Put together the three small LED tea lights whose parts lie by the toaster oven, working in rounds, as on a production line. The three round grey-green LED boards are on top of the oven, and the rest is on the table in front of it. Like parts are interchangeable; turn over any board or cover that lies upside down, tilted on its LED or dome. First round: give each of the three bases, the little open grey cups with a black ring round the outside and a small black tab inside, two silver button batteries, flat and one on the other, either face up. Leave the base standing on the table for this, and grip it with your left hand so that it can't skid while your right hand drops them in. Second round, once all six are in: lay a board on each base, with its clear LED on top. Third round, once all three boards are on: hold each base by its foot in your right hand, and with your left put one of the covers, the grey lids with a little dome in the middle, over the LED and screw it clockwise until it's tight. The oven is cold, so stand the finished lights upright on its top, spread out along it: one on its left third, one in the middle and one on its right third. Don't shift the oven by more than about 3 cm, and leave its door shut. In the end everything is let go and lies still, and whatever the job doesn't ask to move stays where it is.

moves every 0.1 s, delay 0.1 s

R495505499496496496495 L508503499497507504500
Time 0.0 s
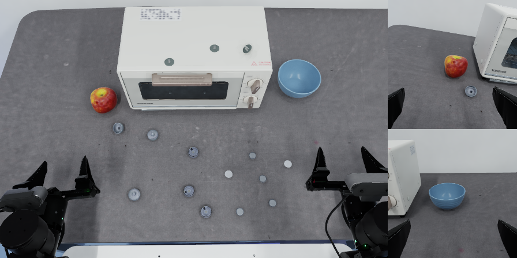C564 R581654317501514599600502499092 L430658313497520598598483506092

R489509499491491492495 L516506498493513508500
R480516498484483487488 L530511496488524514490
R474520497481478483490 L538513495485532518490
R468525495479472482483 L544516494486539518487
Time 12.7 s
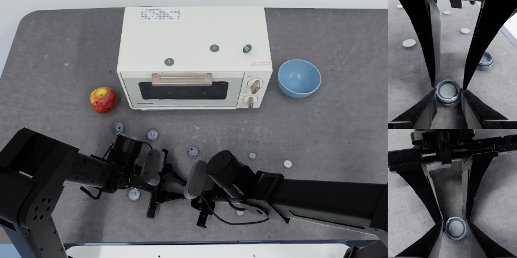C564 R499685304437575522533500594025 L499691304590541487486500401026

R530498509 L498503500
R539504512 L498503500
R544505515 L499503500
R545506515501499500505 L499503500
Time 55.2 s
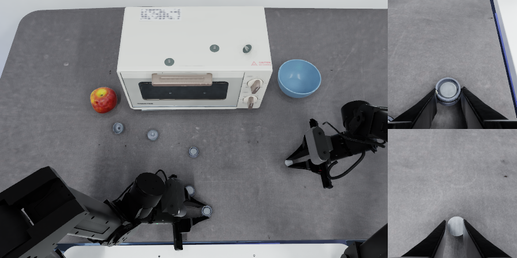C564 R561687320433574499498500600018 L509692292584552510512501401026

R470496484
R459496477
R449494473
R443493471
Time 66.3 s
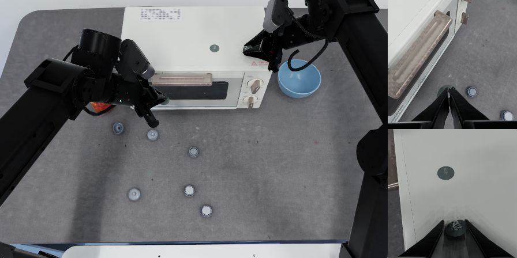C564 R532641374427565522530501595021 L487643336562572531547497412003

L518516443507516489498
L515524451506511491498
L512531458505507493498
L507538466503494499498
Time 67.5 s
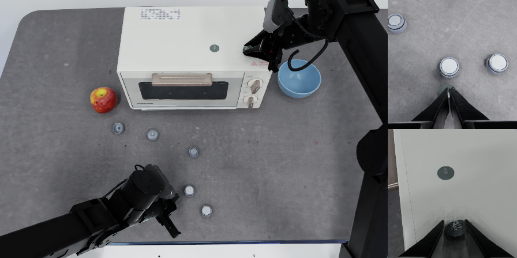C564 R532641374427565522530501595021 L490684300551577539560501420003

L505492503502500496498
L506492502502500496498
L506492502502501496498
L504494502502501497498
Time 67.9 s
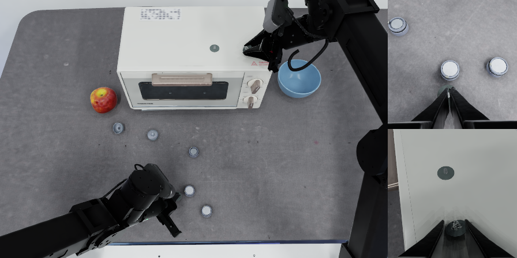C564 R532641374427565522530501595021 L491683300552576540560501420003

L503496501
L502498500
hold
hold
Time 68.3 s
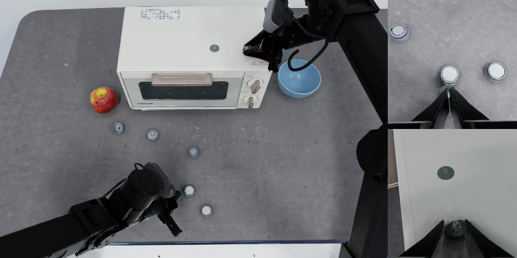C564 R532641374427565522530501595021 L492682301553574541560501420003

hold
L506502504
L513505508
L516506510
L516505510
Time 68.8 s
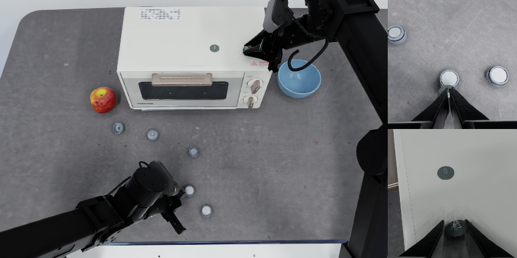C564 R532641374427565522530501595021 L495684303553575540559501419003

L511506508
L507506505
L503503503
L501501502
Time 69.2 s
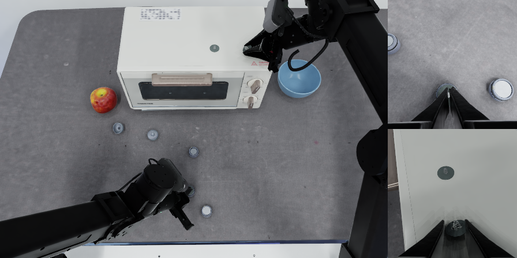C564 R532641374427565522530501595021 L498686304554574540559501419003

hold
hold
hold
hold
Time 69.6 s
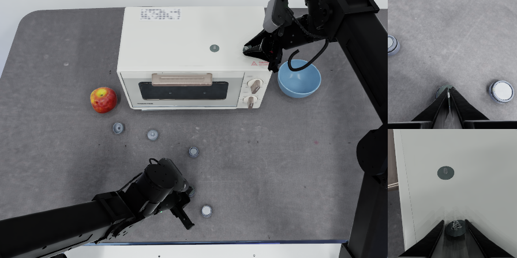C564 R532641374427565522530501595021 L498686305554574540559501419003

R503492499 L500500501500499501514
R506484498 L500500500500499501512
R505481490505496498500 L498491498500499500507
R501483482509492497500 L495482496
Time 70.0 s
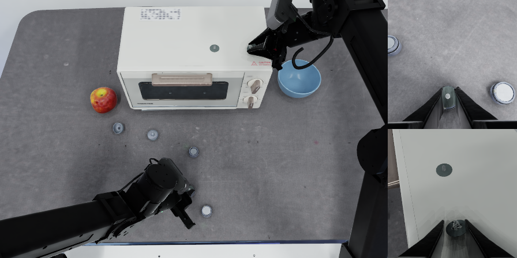C564 R535638373430567522531501595021 L498685305553574541560501420014

R493486472516485492500 L496478496491500502500
R486488467522480488500 L496480495482501505500
R480489460529475484500 L495482492475502506500
R478489455533472482500 L494483488472502507500
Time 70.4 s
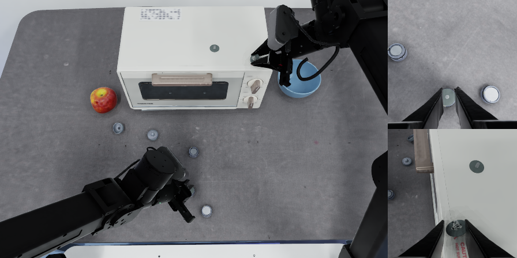C564 R534637361435573522513481597021 L498676305552579532560493420014

R479495454535471482500 L494481487470502507500
R479501454535471482500 L494478486469502507500
R480508459535471482500 L495480486470502506500
R480511463536471483500 L496483486471502506500
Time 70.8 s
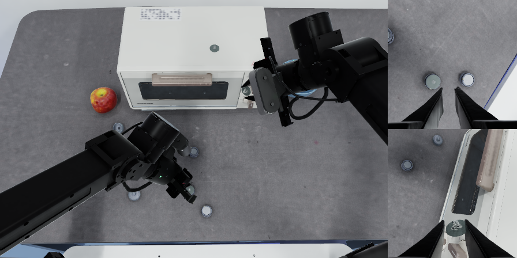C564 R528640339446578532464445575021 L497667303546589498561467428014

R481516466537472484500 L499493486479502504500
R481520467537472484500 L501501486487502502500
R479523467538473485500 L502502490493502501500
R477524467538473485500 L502500494497501500500
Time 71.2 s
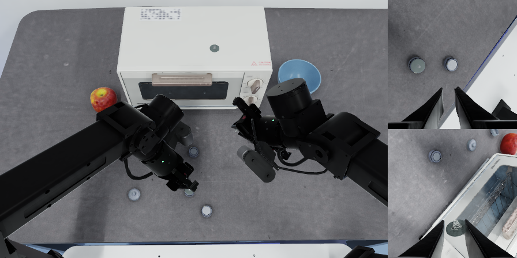C564 R524650325451575544433435535021 L497666300543589481562456435014

R474523467538475486500 L501498496
R471522468539476487500 L500498497
R467519469537479489500 L500499497
R464515470534481491500 L500499497
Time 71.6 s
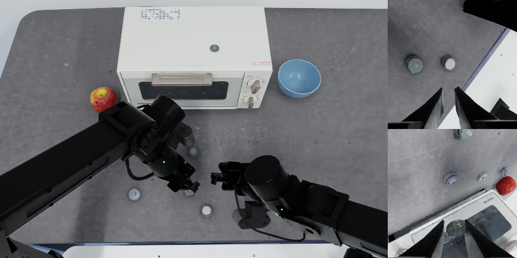C564 R515667309449561560415452477021 L498666300542588481562456435014

R464509474530485493500 L500499497
R464505476527487495500
R471499484520491499500
R478495489514494501500
